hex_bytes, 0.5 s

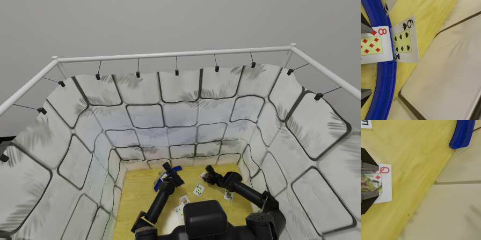R 172 1277 569, -46 74 49, 71 -2 70, 30. L -133 1224 557, -34 81 47, 78 -3 62, 76. Camera 1297, -2 72 70, 100 3 0

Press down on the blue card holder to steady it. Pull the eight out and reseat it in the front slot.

7F17267F18187FD809B7F7E575F8918A757573C46F
